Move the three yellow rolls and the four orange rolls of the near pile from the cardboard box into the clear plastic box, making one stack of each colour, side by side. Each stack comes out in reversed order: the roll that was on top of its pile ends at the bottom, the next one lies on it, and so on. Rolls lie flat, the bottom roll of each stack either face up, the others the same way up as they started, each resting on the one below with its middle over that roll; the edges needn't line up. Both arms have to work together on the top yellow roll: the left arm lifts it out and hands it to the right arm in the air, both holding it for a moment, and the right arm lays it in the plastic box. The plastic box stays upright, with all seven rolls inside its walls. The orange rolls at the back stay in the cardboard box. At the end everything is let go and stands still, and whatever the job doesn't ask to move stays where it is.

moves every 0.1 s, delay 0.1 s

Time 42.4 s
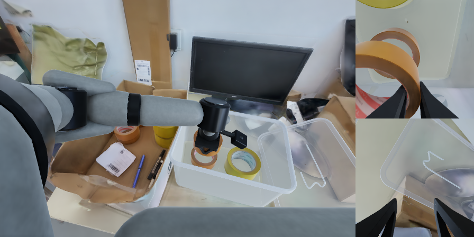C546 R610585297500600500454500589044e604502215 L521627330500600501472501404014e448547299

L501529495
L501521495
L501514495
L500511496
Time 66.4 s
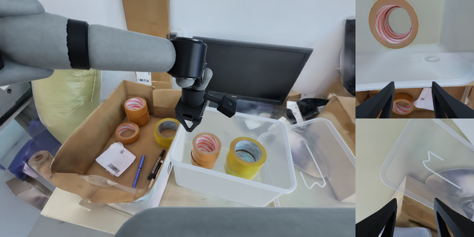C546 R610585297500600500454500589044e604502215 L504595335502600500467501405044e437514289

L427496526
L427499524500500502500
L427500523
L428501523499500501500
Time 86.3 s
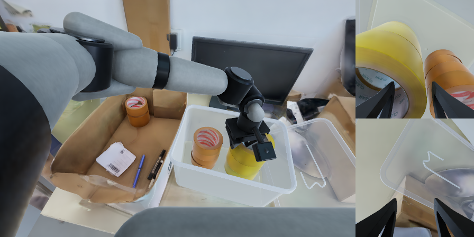C546 R610585297500600500454500589044e604502215 L545612327501600501402501483044e463528303

L499488499
L499475500
L499454502
L496442507
L485442509
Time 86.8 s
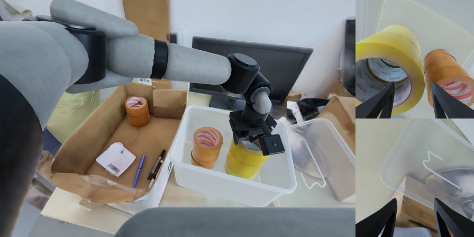C546 R610585297500600500454500589044e604502215 L546601326501600499402501483044e461523302

L475445510
L457459515
L446469520
L445482519
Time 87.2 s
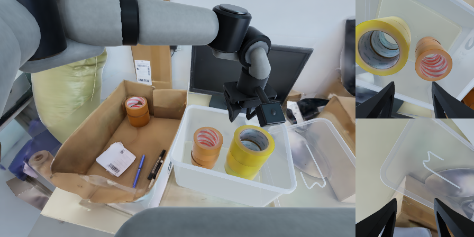C546 R610585297500600500454500589044e604502215 L538583328501600499401501484044e454513298

L450488517
L465491511e483487484
L474492508e489488486
L486494506
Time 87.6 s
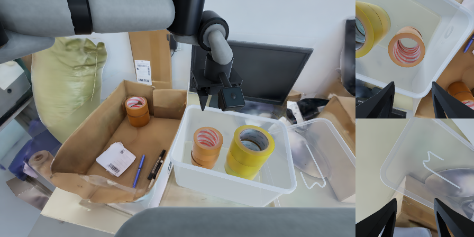C546 R610585297500600500454500589044e604502215 L519578334500600499401500483044e442509291

L495498503
L499499502
L500499502
L500499502
L499499501
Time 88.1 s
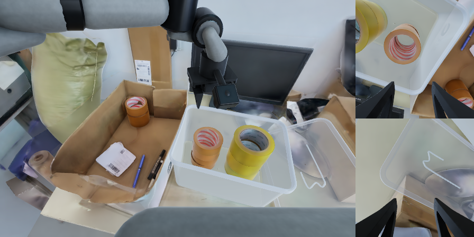C546 R610585297500600500454500589044e604502215 L517577335500600500402500483044e441508290

hold
hold
hold
hold
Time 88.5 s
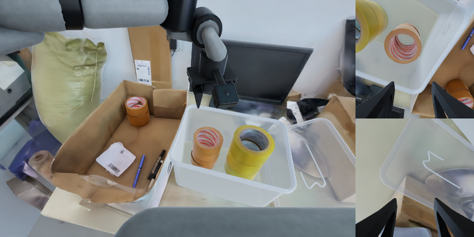C546 R610585297500600500454500589044e604502215 L516577335500600500402500483044e441508289

hold
hold
hold
hold
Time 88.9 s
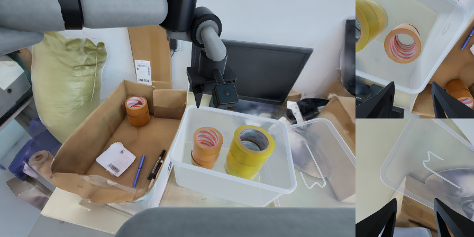C546 R610585297500600500454500589044e604502215 L516577335500600500402501483044e441508289

hold
hold
hold
hold
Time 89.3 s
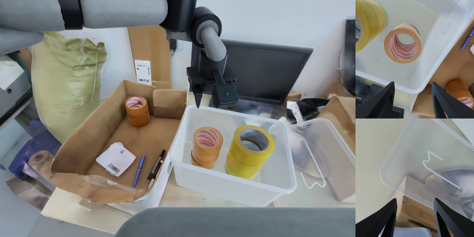C546 R610585297500600500454500589044e604502215 L516577335500600500402501483044e441508289

hold
hold
hold
hold
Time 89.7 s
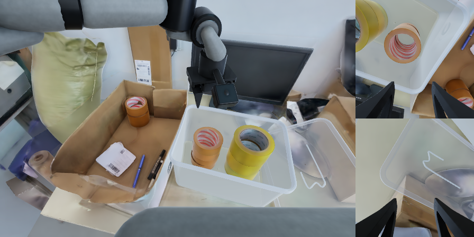C546 R610585297500600500454500589044e604502215 L516577335500600500402501483044e441508289

done
